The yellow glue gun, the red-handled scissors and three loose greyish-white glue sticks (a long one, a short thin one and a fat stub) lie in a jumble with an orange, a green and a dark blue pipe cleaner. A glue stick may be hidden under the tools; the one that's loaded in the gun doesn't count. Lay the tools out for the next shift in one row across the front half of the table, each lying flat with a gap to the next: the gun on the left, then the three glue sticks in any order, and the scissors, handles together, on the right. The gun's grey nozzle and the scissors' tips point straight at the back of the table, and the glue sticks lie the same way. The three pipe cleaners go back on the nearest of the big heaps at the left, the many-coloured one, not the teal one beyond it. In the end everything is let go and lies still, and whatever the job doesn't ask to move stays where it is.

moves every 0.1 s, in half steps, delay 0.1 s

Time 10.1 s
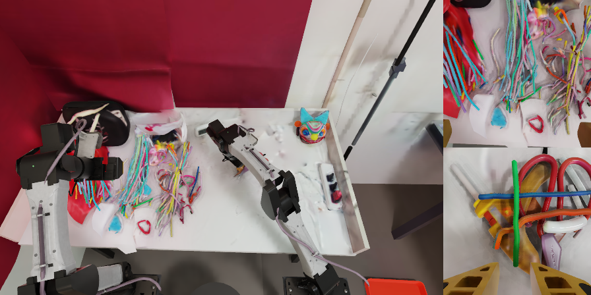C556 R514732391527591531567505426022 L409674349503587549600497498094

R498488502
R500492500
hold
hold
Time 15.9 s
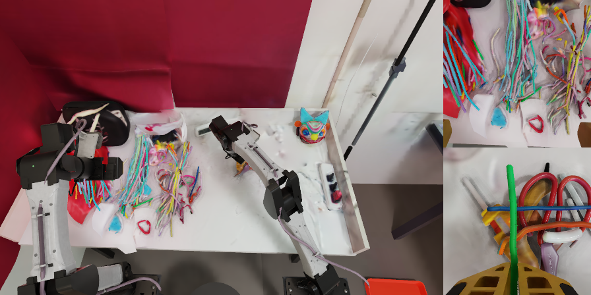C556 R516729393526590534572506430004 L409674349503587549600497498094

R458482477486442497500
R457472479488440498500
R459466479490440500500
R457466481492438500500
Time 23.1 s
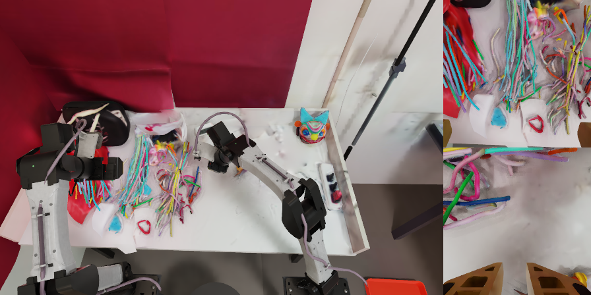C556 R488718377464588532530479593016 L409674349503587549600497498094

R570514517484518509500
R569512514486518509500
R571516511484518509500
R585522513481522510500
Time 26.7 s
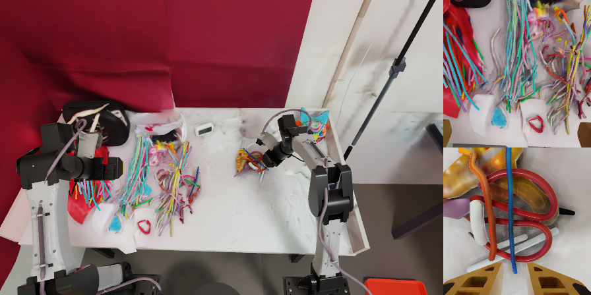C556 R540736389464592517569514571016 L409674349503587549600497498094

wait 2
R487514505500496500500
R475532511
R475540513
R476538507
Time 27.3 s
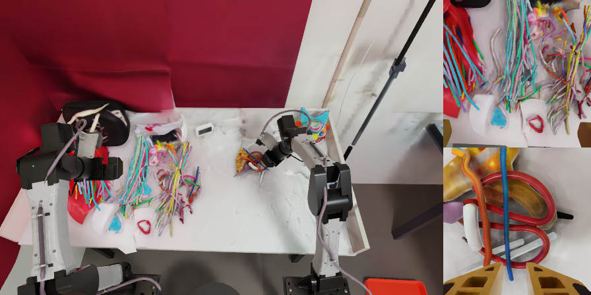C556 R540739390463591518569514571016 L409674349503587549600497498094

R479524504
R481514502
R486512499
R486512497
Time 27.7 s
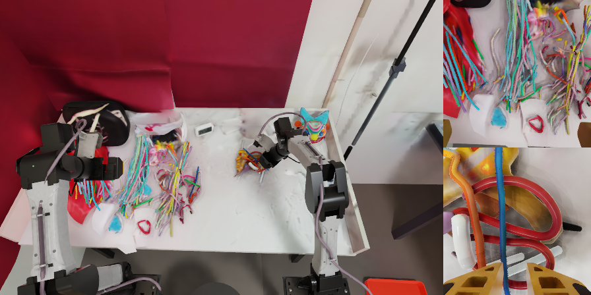C556 R538742392463591518569514571016 L409674349503587549600497498094

R488512498
R489510496
R491510496
R491508496
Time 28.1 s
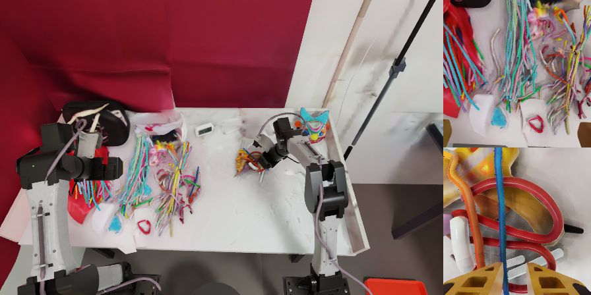C556 R537743392463591518569514571016 L409674349503587549600497498094

R491508496498496500495
R493506496498496500495
R496504499500498500495
R498498500500498500495
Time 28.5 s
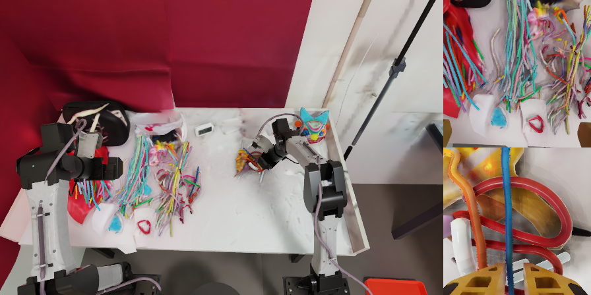C556 R536744391463591516568515572011 L409674349503587549600497498094

R498496502502498500495
R498496502502498500495
hold
hold
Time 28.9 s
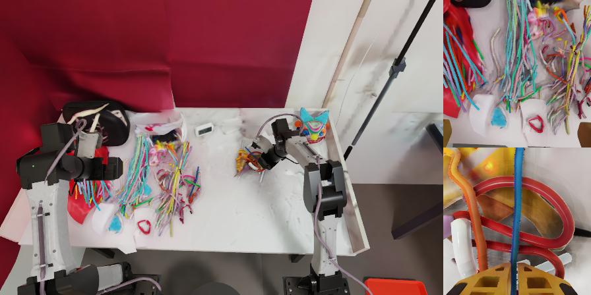C556 R536744391463591516568515572003 L409674349503587549600497498094

hold
R499492504502500500507
R498490508
R500482512
R499474516
R501464515
R504460509
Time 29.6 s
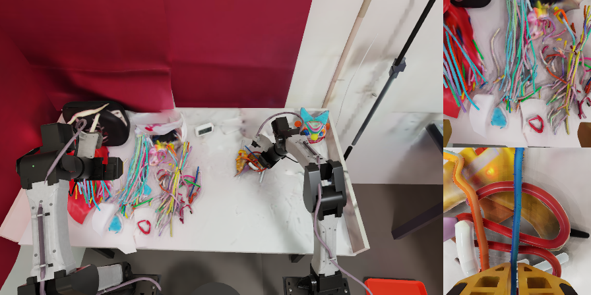C556 R536742392463592516568515572003 L409674349503587549600497498094

R509448498
R514434491
R513436497506500501500
R509436508512500502500
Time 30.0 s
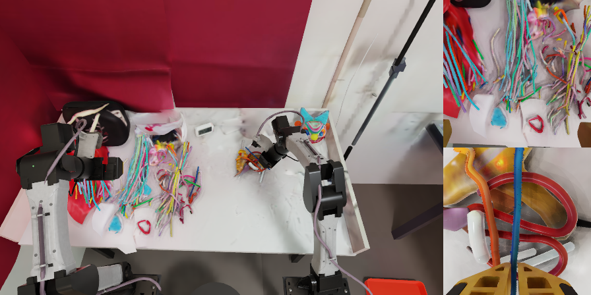C556 R537741389464593511568518571003 L409674349503587549600497498094

R505438517516500503500
R505440515516500503500
R505442515514500503500
R505442515514500503500
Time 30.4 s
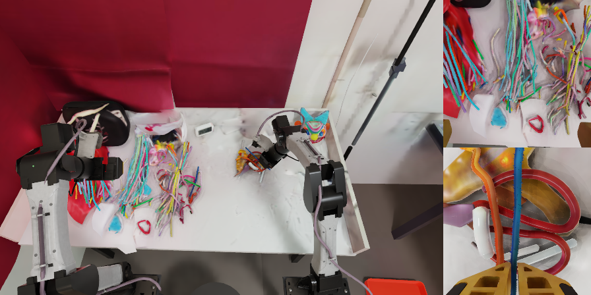C556 R536739389464593511567518572003 L409674349503587549600497498094

R505450513512502502500
R507470507508502502500
R508492502
R506506499
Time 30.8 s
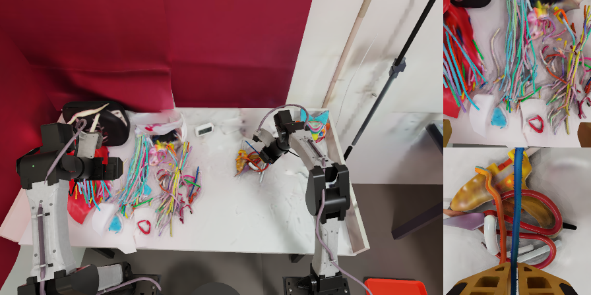C556 R536732391462591517567514573003 L409674349503587549600497498094

R504510499
R502510498
R500510498
R500510498
R500508498
R500508498
R500508498
R500508498
R500508498
R473500492503494496500
R446490487507488495500
R424482482511482494500
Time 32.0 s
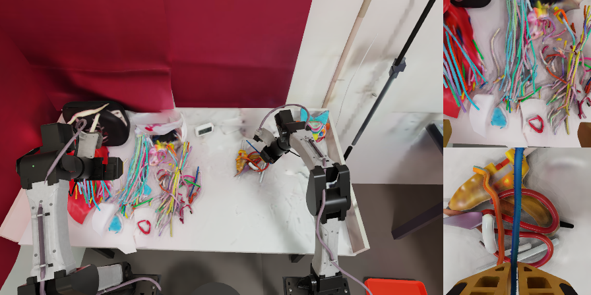C556 R536731391463591517567514573003 L409674349503587549600497498094

R432482484511484494500
R432474482513484495500
R434466484518484493500
R424456484520482494500
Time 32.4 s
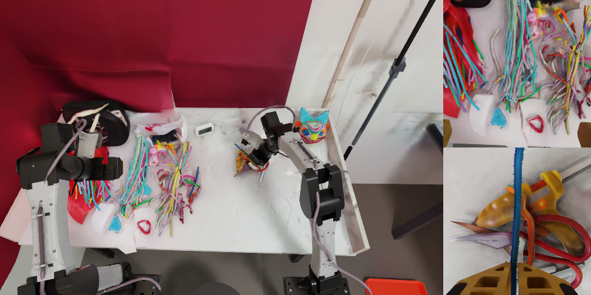C556 R525731388463591517560510579003 L409674349503587549600497498094

R438462485515486495500
R435460487517486495500
R432452492522486494500
R418444493526482495500
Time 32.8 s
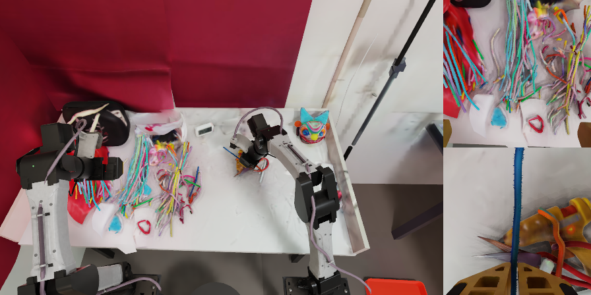C556 R515730385464592517553505585003 L409674349503587549600497498094

R433444498523486497500
R433444498523486497500
R429446498523486497500
R417444495526482495500
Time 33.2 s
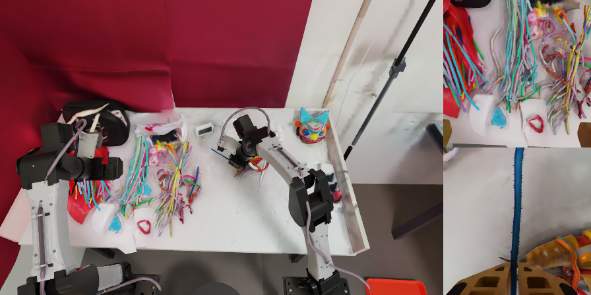C556 R505726383465591521546498589003 L409674349503587549600497498094

R434460493517486495500
R435472491516486493500
R433482490514486491500
R420484492517482489500
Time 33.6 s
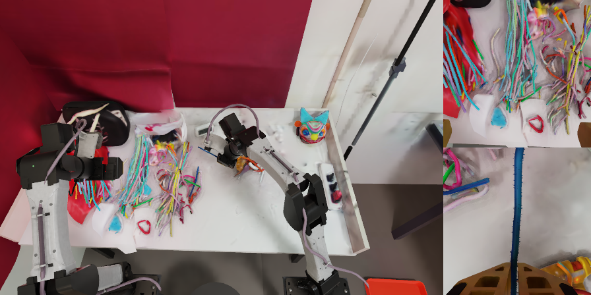C556 R494717382463589527538489592003 L409674349503587549600497498094

R435498489512484490500
R435504489513484488500
R431502490513484486500
R416496491517482487500
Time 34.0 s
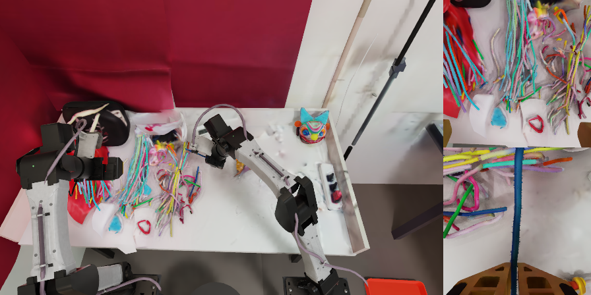C556 R483714380463588529530482594003 L409674349503587549600497498094

R433502490512486490500
R441528490509488488500
R446552493507488485500
R448564495506488483500
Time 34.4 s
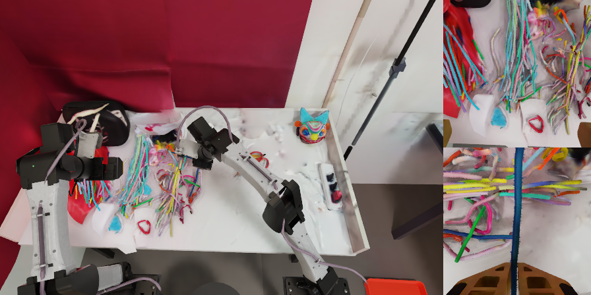C556 R472713378464588531522476595003 L409674349503587549600497498094

R459572490501490484500
R475564493500494488500
R488552498500498490500
R494550499500498492500
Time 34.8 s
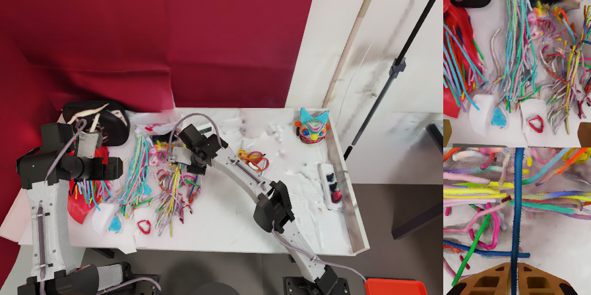C556 R467721377467590529516475595003 L409674349503587549600497498094

R495558497498498489500
R495558495496498489500
R495552495496498489500
R493550494498498491500
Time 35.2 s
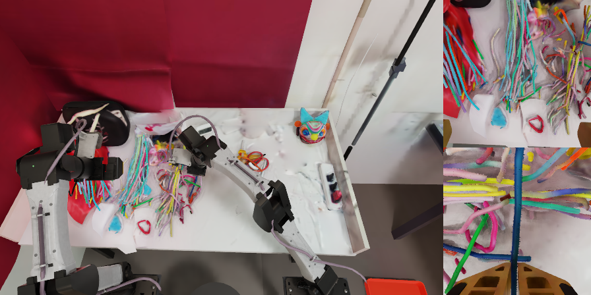C556 R467725377469591529516475596003 L409674349503587549600497498094

R493546494498498491500
R495544495498498491500
R493540494498498491500
R493538494499498494500
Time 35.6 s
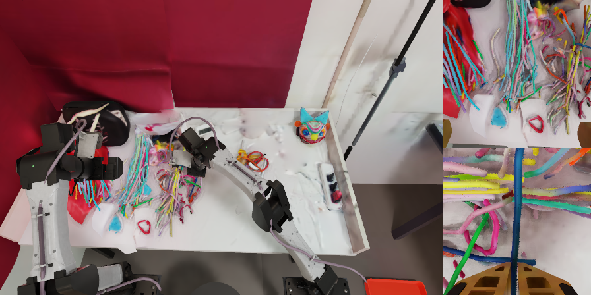C556 R467728377470591527515476596003 L409674349503587549600497498094

R493528496501498494500
R495524495
R495520495
R495520493
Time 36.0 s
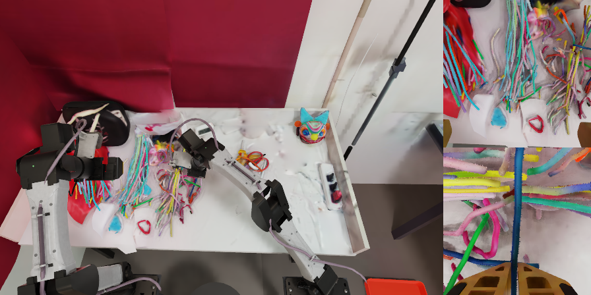C556 R467730377471592527515477596003 L409674349503587549600497498094

R493518493
R495516493
R497512495
R500510500
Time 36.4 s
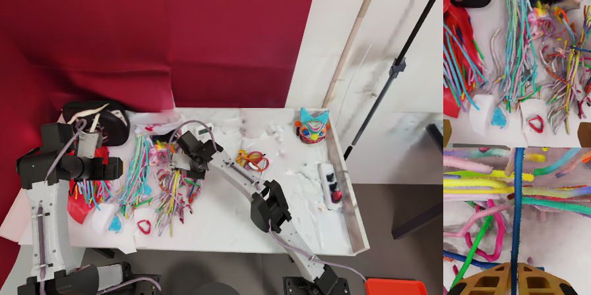C556 R467731376472592527514476596003 L409674349503587549600497498094

R502510502
R500508500
R500502500
hold
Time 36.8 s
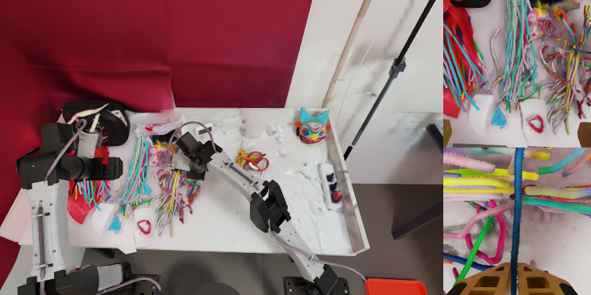C556 R466733376472592527514476596003 L409674349503587549600497498094

hold
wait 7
R500498502500500500514
R500498502500500500513
R500498502500500500507
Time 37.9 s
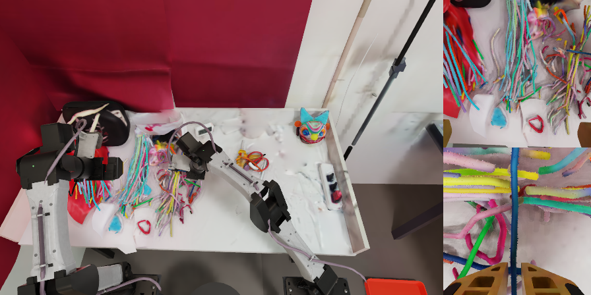C556 R466733376472592527514476596012 L409674349503587549600497498094

hold
hold
hold
R497492504
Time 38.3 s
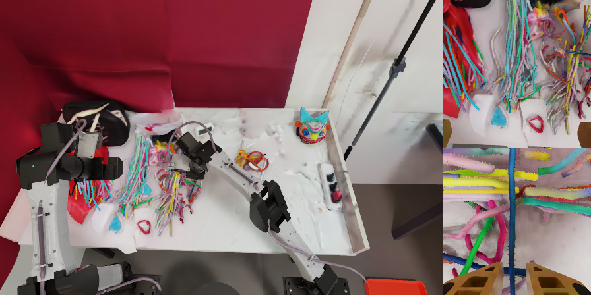C556 R466732376472592527514476596016 L409674349503587549600497498094

R497490505502500502500
R492482511
R490474510503500505500
R492456511507502507500
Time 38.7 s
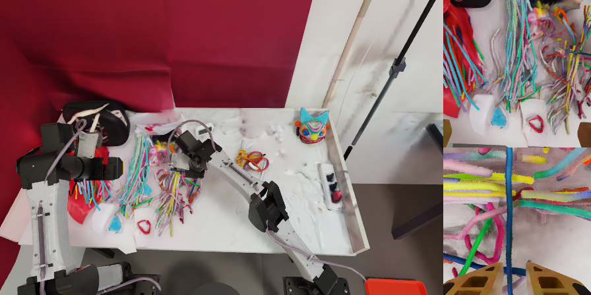C556 R466731377472592527514476596016 L409674349503587549600497498094

R497446505507502507500
R517422506506502509500
R532400511509504514500
R559424512501506513500
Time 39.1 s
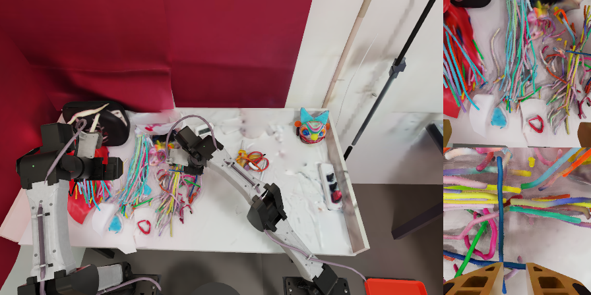C556 R465725377470591529514474596016 L409674349503587549600497498094

R581428521499510516500
R594440528497512516500
R572456517495508513500
R563476513494506511500
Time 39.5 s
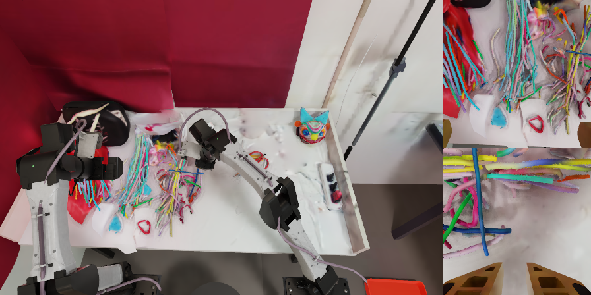C556 R478721382470591529521477595016 L409674349503587549600497498094

R561486513493504513500
R571490515491506512500
R558476514495504513500
R558472516497506514500
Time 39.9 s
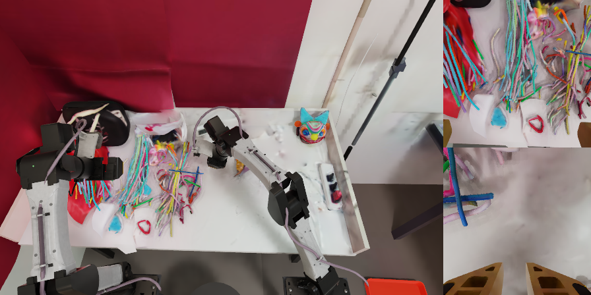C556 R488726385470592524526484595016 L409674349503587549600497498094

R558474514497504514500
R568482516495506513500
R554476513498506512500
R556480514498506512500
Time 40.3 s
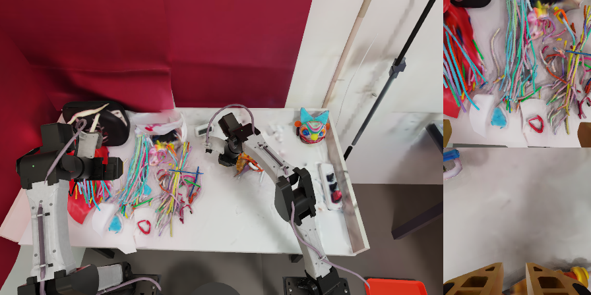C556 R498729388470593521531489594016 L409674349503587549600497498094

R558482514495506513500
R564488515493506513500
R556484516498506512500
R547490508496504509500
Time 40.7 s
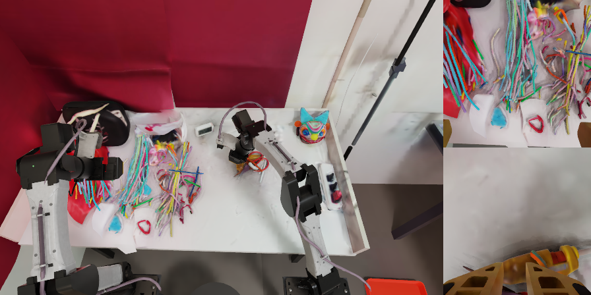C556 R508731392468593519536493593016 L409674349503587549600497498094

R537496499494502509500
R533496501494500509500
R535500501493502507500
R531502500493502507500
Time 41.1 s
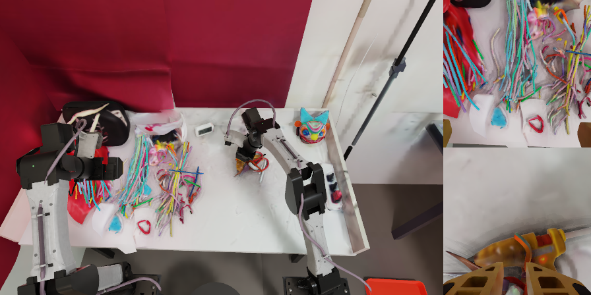C556 R514732394467593518538496592016 L409674349503587549600497498094

R522502502495502505500
R518504504497500505500
R518506504497500505500
R517506506496502507500
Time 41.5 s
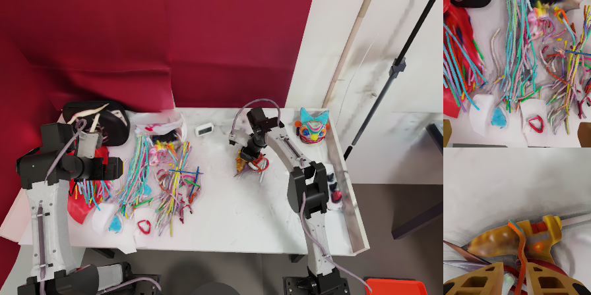C556 R518732395467593517539498592016 L409674349503587549600497498094

R519506506494502507500
R514506503495502505500
R508502502497500505500
R502496500
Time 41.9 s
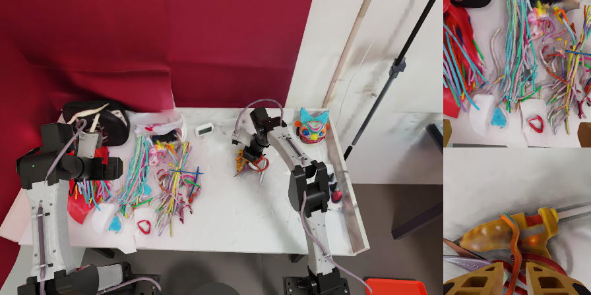C556 R520734395467593515540499591016 L409674349503587549600497498094

R502494500
R502494500
R502494500
R504494501
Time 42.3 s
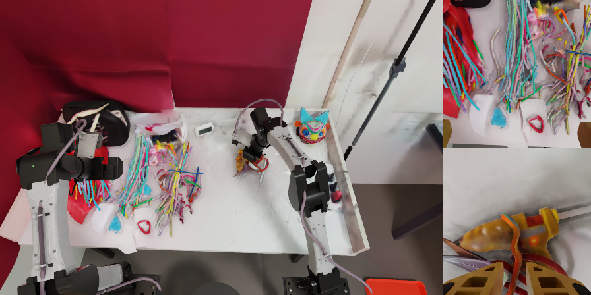C556 R520734395466593515540500592016 L409674349503587549600497498094

R502496500
hold
hold
hold
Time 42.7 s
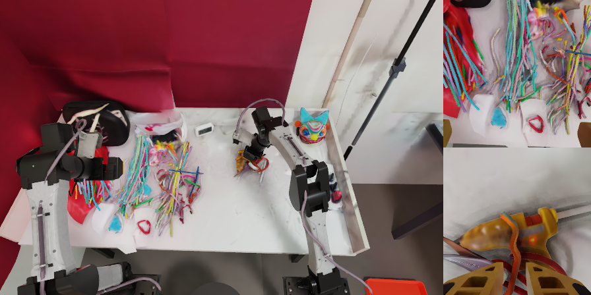C556 R521733395464592515540501592016 L409674349503587549600497498094

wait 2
R491516502
R482534507
R478542506
R482552498
R485552493493502496500
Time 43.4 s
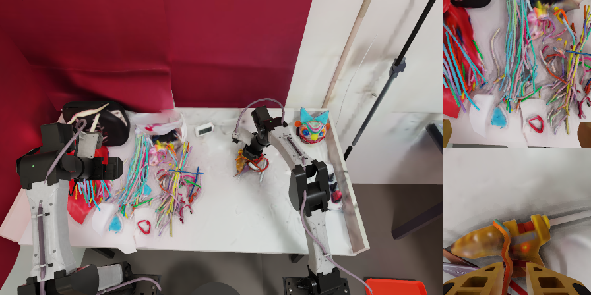C556 R520735398463591518540498592016 L409674349503587549600497498094

R484546490493502496500
R484538489495502497500
R486534489495502497500
R488530487493502496500
